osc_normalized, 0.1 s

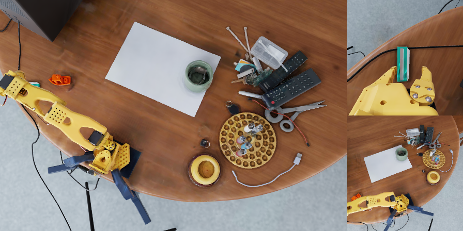R 41 325 47, 9 35 -93, 86 44 25, 40. Camera -10 -197 880, 19 10 -98, 45 -89 0

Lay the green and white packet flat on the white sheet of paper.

[0.000, -0.003, -0.048, -0.038, 0.004, -0.002, 0.41]
